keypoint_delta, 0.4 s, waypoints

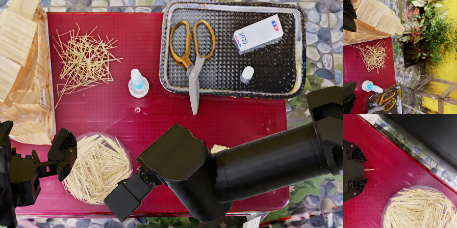R -5 1075 129, 0 100 0, -68 0 73, 0. L -224 873 190, 12 61 78, 99 -1 -15, 82. Camera 1108, 0 97 23, 100 0 0

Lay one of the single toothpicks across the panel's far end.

R512481501499501500499501500
